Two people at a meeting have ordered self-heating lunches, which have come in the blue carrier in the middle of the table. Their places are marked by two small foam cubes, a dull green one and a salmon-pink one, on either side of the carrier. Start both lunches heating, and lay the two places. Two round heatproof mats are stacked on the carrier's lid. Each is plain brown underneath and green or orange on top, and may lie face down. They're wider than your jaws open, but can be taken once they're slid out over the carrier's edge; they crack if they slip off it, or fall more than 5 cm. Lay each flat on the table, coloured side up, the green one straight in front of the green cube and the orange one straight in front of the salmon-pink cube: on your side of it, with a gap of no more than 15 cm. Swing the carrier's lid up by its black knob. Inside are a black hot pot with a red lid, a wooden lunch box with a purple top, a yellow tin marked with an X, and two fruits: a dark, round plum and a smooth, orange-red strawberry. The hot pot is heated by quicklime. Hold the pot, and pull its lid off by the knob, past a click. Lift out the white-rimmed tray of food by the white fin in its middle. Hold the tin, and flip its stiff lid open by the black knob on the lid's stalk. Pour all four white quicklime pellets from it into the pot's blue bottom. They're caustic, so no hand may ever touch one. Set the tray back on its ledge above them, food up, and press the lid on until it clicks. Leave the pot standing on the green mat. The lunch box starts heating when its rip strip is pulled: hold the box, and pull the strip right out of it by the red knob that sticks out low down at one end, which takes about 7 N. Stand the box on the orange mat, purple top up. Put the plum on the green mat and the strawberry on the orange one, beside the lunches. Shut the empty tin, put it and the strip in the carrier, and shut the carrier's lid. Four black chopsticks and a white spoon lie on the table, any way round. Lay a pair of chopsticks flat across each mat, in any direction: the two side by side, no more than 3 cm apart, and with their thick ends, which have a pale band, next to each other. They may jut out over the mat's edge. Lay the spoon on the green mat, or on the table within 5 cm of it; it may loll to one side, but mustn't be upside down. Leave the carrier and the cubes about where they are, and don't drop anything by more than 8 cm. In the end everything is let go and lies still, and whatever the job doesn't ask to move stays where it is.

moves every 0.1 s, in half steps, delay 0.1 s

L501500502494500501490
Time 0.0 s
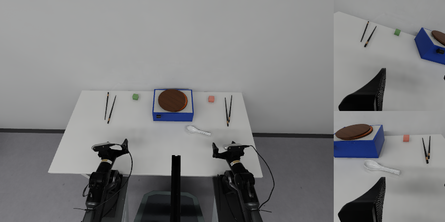C556 R576717340487542590599507511100 L436714341509538592596473502100

L502500503487502501490
L505500509479504503495
L509496511474504503500
L515496521466510506500
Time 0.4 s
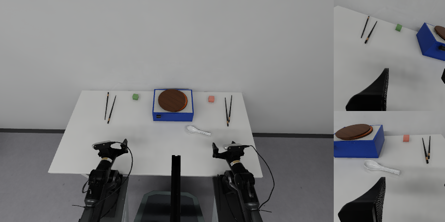C556 R576717340487542590599507511100 L437715341509548587597474504091

L522496529458514508500
L533496541455520510500
L541494550455526510500
L554492564457532509500
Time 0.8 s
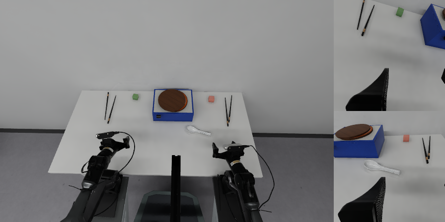C556 R576717340487542590599507511100 L441714347513568572598480501091

L562490575461536509500
L574490591465542507500
L584490604469548507500
L594490614478554501500
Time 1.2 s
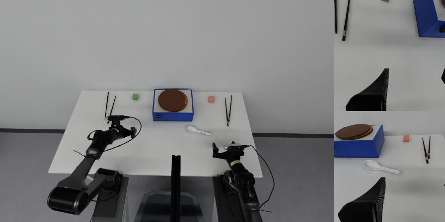C556 R576717340487542590599507511100 L451712361523583551597484484091

L599488618485556497500
L603488620493558492500
L604486622498558489500
L606486621505558485500
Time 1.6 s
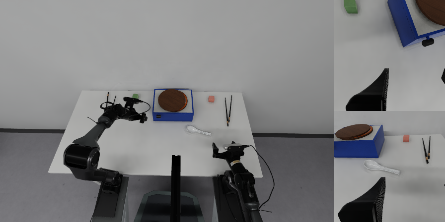C556 R576717340487542590599507511100 L466711382538585536588480457091

L605486619511558484500
L606484618519560482500
L606482618525560479500
L604480615531560477500
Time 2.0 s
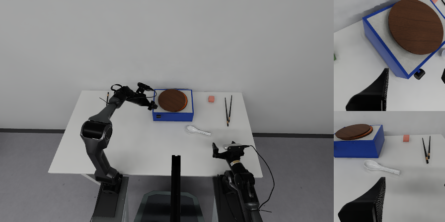C556 R576717340487542590599507511100 L482709404556578529568478430091

L601480610537558476500
L589482592538552478500
L577484576536544479500
L561486552529534483500
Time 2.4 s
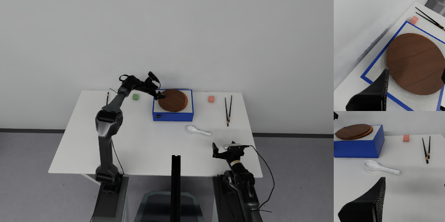C556 R576717340487542590599507511100 L495707422572564526543488411091

L547488537522526487500
L532492516514516492500
L521494504507510496500
L514494496502506496500
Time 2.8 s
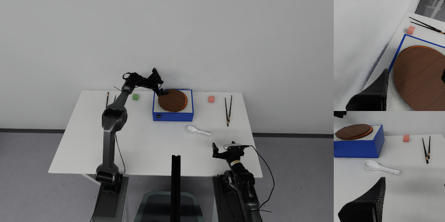C556 R576717340487542590599507511100 L500706428577559525534496406091

L511494496
L510496494
L510496494
L509498495
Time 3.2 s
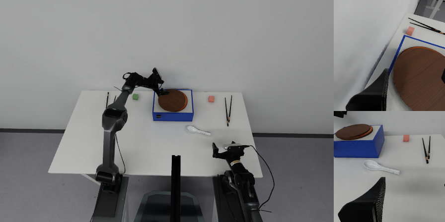C556 R576717340487542590599507511100 L500706428578558525533496406091

L508498498
L504500500
hold
hold
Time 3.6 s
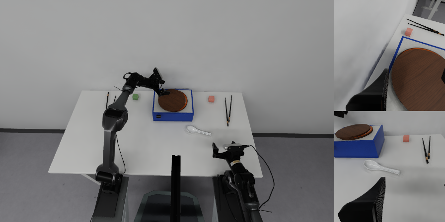C556 R576717340487542590599507511100 L501706427578557524532496405091

hold
L512520505
L526538508
L537554511
L541560515
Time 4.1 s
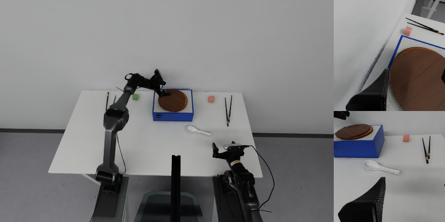C556 R576717340487542590599507511100 L505711427579558522531494405091

L531550517
L518540515503498501500
L507532512
L502530511
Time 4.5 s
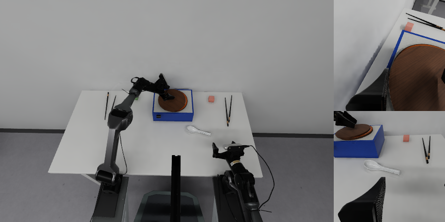C556 R576717340487542590599507511100 L509719428579558521530493405091

L499520510
L498514508
L502508492
L506506475
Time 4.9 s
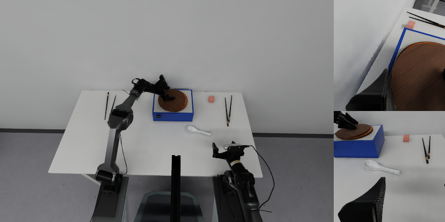C556 R576717340487542590599507511100 L509721428579557522531494405091

L511506463
L514506457
L516506451
L516506449
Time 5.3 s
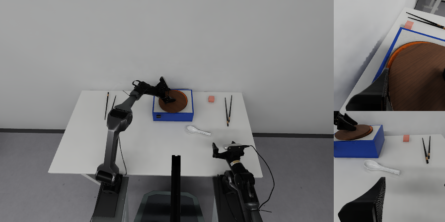C556 R576717340487542590599507511100 L511721423579557524532495405091

L516506449
L515506450
L516506451
L514506452
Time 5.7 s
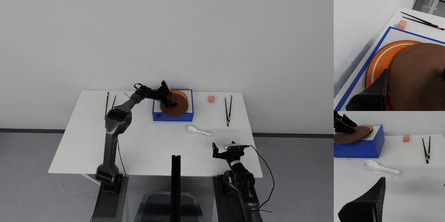C556 R576717340487542590599507511100 L513721415579557524532495405091

L510504466
L504504479
L498474492
L496446498
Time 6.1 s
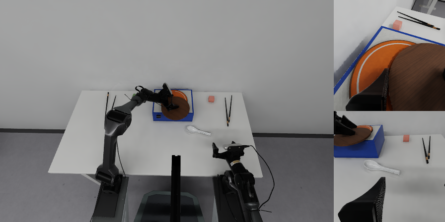C556 R576717340487542590599507511100 L514721412579557524532495405091

L490428492505496509500
L487418486513494514500
L474436467532490527500
L463456452549486541500
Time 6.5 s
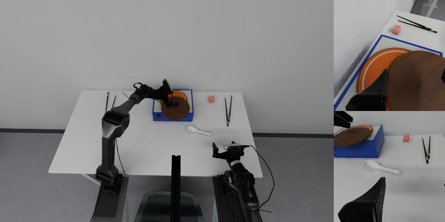C556 R576717340487542590599507511100 L513709409575560528533503406091

L451470443565486548500
L445468442578490550500
L436476450584496548500
L432484459587500549500
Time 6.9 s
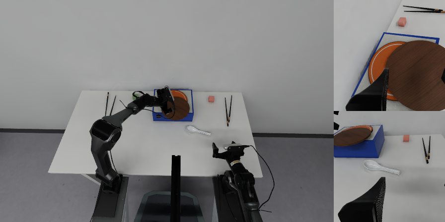C556 R576717340487542590599507511100 L506705397557563553530544416091

L438498465587506546500
L448504466586512544500
L470510457585524538500
L489516449580532534500
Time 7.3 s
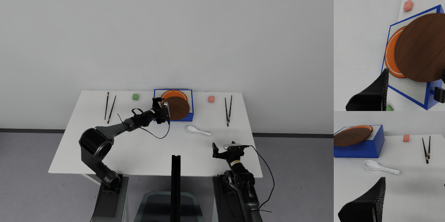C556 R576717340487542590599507511100 L497708390546548575507582443091

L503526442568536525500
L512534442558538519500
L515538454540532513500
L511536468528526509500
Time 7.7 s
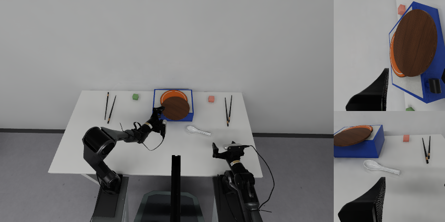C556 R576717340487542590599507511100 L497715382555531577487595471091

L508518482518516503500
L504506491512510500500
L500498496506504499500
L498496497
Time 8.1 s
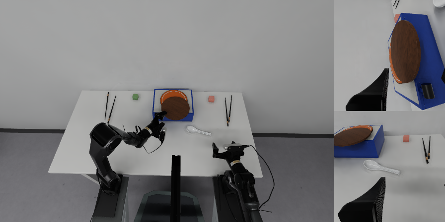C556 R576717340487542590599507511100 L498718380560527576483596479091

L498498497
L498498497
L498498497
hold
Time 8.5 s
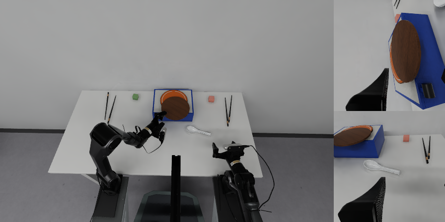C556 R576717340487542590599507511100 L498717380560526576483596480091

hold
hold
hold
L500500500500500500460
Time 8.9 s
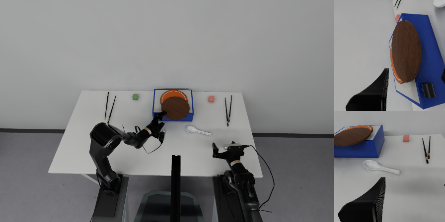C556 R576717340487542590599507511100 L498717379560526575483597480091

L500500500500500500460
L500500500500500500464
L500500500500500500483
L500500500500500500494
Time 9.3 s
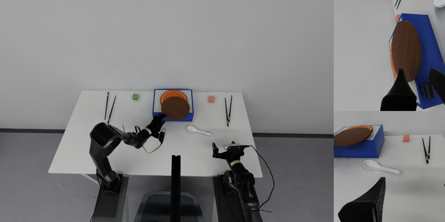C556 R576717340487542590599507511100 L498717379560526575483597480041

hold
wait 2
L518508522
L536514546
L545514557
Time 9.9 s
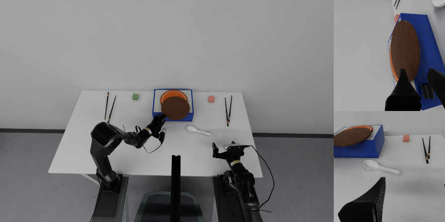C556 R576717340487542590599507511100 L500719382560526575483596480041

L545512557
L527510535
L514506520
L506502506
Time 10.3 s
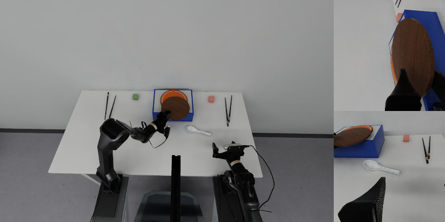C556 R576717340487542590599507511100 L505721389560525576484597481041

L505500504
L505498504
L503498505
hold
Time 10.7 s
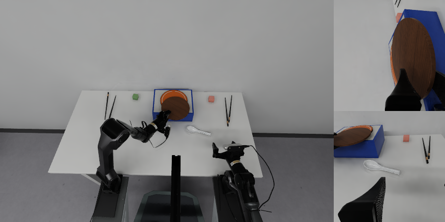C556 R576717340487542590599507511100 L505721389560526576483597480041

hold
hold
hold
R500500500500500500490 L500498500500500500460
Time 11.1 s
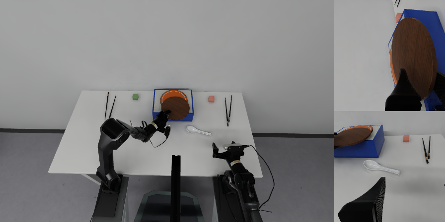C556 R576717340487542590599507511100 L505721389560526575483596480041

R500500500500500500490 L500500500500500500460
R500500500500500500495 L500500500500500500474
L499500498500500500490
L496518493493500504492
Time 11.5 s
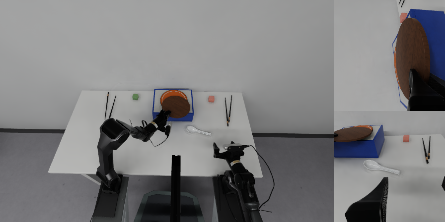C556 R576717340487542590599507511091 L506718390561523576485597483009

L496518493493500504492
L495516496493500504492
R498500501493500500500 L494484494497500502492
R499502503487498498500 L492454491
R498500504482498497500 L491430489
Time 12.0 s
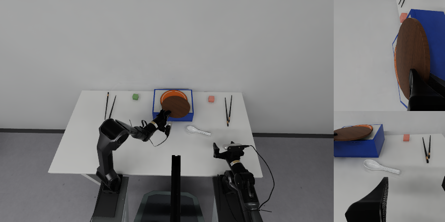C556 R576718340487545588599507511091 L506716389560525576484597481008

R499494505480498498500 L491416489
R495492515472496496500 L486414492498496492494
R491494519465494495500 L482404497497494483494
R482494533458488495500 L471404506491484461494
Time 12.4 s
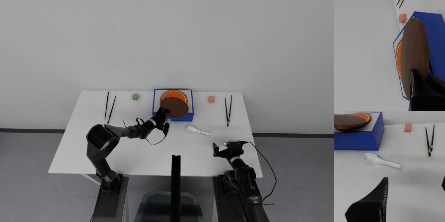C556 R575718341486559579599508512091 L503709386559533574482595473007

R474494543455484494500 L460406512487476445494
R464490558457476493500 L449422516478470432494
R455488570459472494500 L439434519474466425494
R443486589464466498500 L435442520472464421494
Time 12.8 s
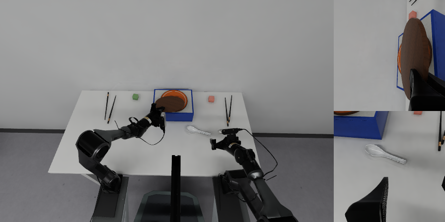C556 R570717348481578560598509520091 L494703387554530578513589456007

R434488601465462500500 L435444520476464419494
R421486618473456505500 L436444517479464420494
R413486628478452510500 L436444517482464418494
R408486632487448514500 L435442515484464417494
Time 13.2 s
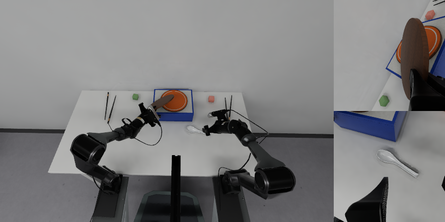C556 R559715367469587538591515539091 L482703389546530584555565447007

R407484633495446519500 L435446515485464416494
R407482633506446522500 L432452514485464416494
R407482633512446525500 L432456514486464418494
R407480633521446527500 L434454518489464418494
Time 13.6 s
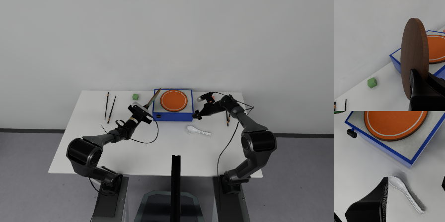C556 R545713390450582527574524563091 L470703390537528589586526456007

R405478634526446529500 L438450520494464418494
R409478630534446531500 L440450521497464416494
R412476626540446532500 L442454520497464416494
R424478605541452530500 L444462519497466416494
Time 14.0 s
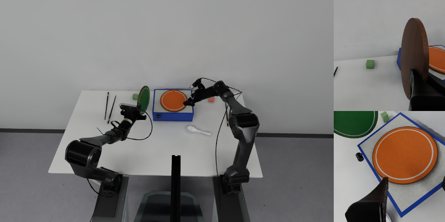C556 R530711413431569522548522585091 L460704391527528592596482477007

R435480587540460525500 L446468518497466416494
R455484561533470520500 L452478517498466418494
R466484545527478514500 L458488515496468419494
R479488524517486509500 L462500515495468420494
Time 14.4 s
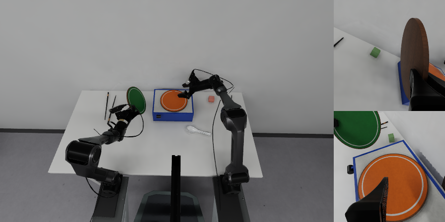C556 R522710426420556520531509595091 L451708392519530594581442502007

R489490509509492507500 L467508515493468421494
R494494501505496504500 L472514516491466422494
R495494499 L475520517491466422494
R496496500 L478520518494468427494
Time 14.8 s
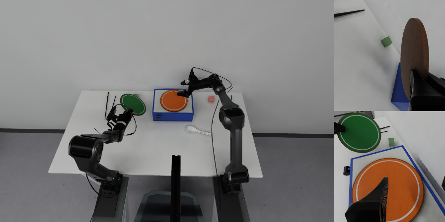C556 R521709427418554520528506596091 L446717392513538591547416528007

R496496500 L477518520497468432494
R497496499 L483520522503472445494
L487522521506476455494
L493522520512486472494
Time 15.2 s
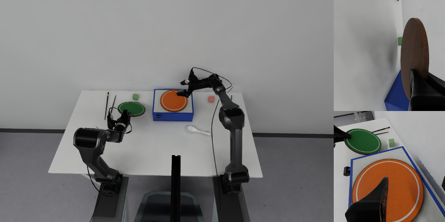C556 R521708427418553520528506596091 L443728392509545589512411544007

L496520521515492486494
L498510520518498494494
L499514514513500499494
L498508508510500501494
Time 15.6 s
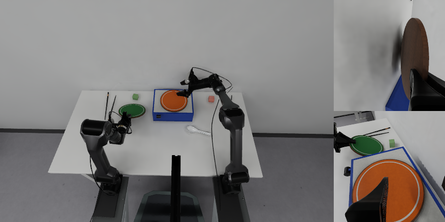C556 R521708427418553520527506596091 L443733393509541591504409541007

L499502505507500500494
hold
hold
hold
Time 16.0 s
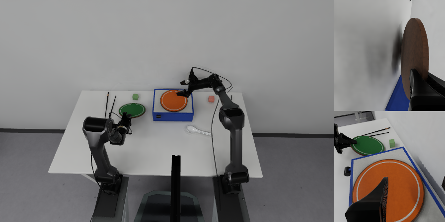C556 R521708427418553520527506596091 L443733394509540591504408539007

hold
hold
hold
hold
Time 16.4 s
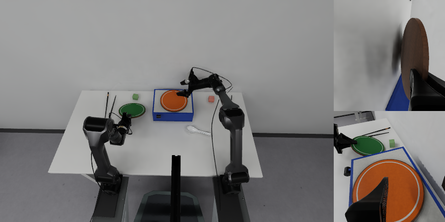C556 R521708427418553520527506596091 L443733394509539592504408539007

hold
L500496500501500502540
L500498500501500502540
L501496502503500501540
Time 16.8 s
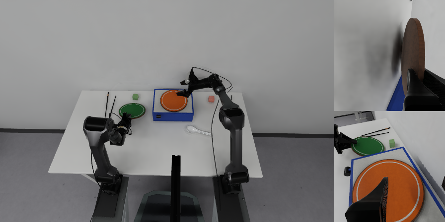C556 R521708427418553520527506596091 L442735393509541591505409540036

L501490506504500500540
L501488506504500500540
L501488506504500500535
L501488506504500500518
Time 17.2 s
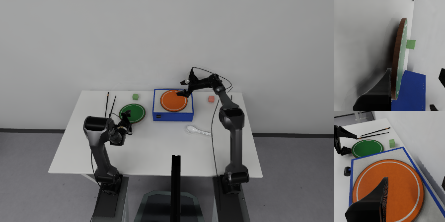C556 R521708427418553520527506596091 L442735393509541591505409541094

L501488506504500500506
L501488506
L499490505
L499492505
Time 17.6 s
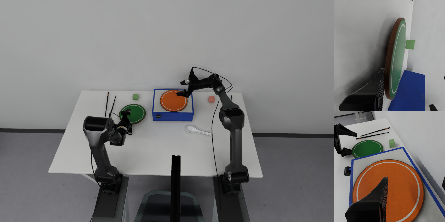C556 R521708427418553520527506596091 L442734393509540591505408540099

R481526504 L498500501491500501500
R464552505499498498500 L501508497480500502500
R457566509 L501520490463500503500
R458566511 L499532482452500505500
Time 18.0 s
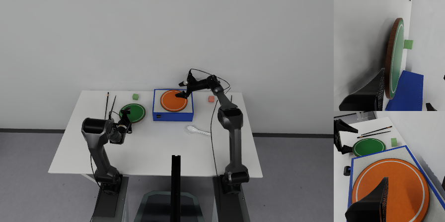C556 R516715426417554517525508597091 L442733394509545589506411545099

R477554511 L496534470455500506500
R491544512 L495532459461500504500
R501526509 L493524444474500503500
R503516505 L492514435485500502500
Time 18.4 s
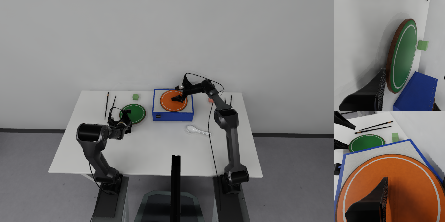C556 R513722428417554518525506597091 L442735390507561579507421561099

R501510490 L493486441489500502500
R498508476 L494464455490500503500
R493506465 L475466485484512523500
R492506458499500498500 L457482506473524546500
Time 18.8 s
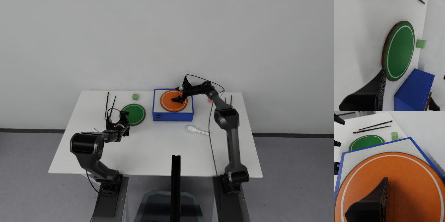C556 R513723425418553520527506596091 L441729384506562578510422561099

R489506453 L443500526466536561500
R488506452 L439512534462546569500
R487506450 L439522531460548563500
R489504465 L455528517466538545500
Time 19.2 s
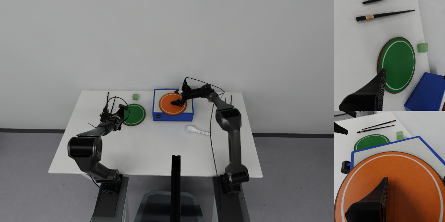C556 R511723419417553519526507596091 L431726392499573568548441565099

R490504467 L455530517464542542500
R491504461 L451530524459550540500
R490504455 L443528533455560545500
R491504466 L440526535453568542500
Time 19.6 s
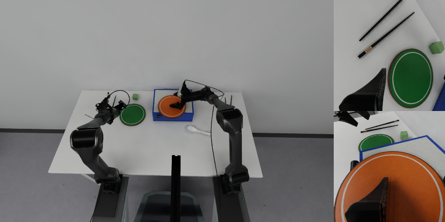C556 R510722413417553519526506596091 L423727399496583556576466556099

R495504480 L440528533452570537500
R499476491 L443528529455572531500
R502448496 L448526526460572526500
R505430493503504494500 L456526519464564518500
